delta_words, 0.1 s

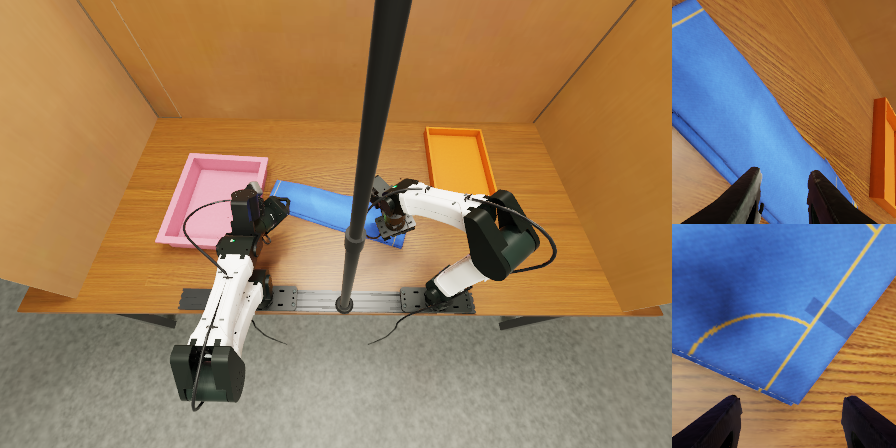R 199 788 383, 22 96 14, 92 -26 29, 49. L -141 697 425, 35 51 79, 64 -74 20, 25. Camera 854, 1 89 46, 100 -2 0

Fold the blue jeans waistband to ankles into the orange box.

R right 11 down 3 away 4 tipnear 3 cw 12 tipleft 7 open 6 L right 3 up 29 away 2 tipaway 7 cw 6 tipleft 5 open 1
